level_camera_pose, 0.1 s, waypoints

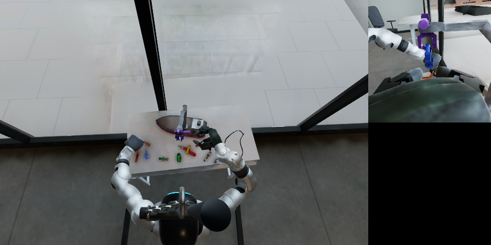R 60 790 288, -98 19 8, 9 7 99, 20, tips -29 72 131, -24 94 129, -57 44 58. L -282 1057 333, -24 97 10, 70 10 70, 18, tips 22 65 120, 22 87 124, 50 34 46. Camera 1100, 1 91 42, 100 -1 0
R515698322402519508509507599020t500500500i500500500m500500500 L430764333476597510570510570018t500500500i500500500m500500500

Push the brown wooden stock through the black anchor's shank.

R515698322402519508510507599026t500501500i500499500 L430756333477597509570510571000
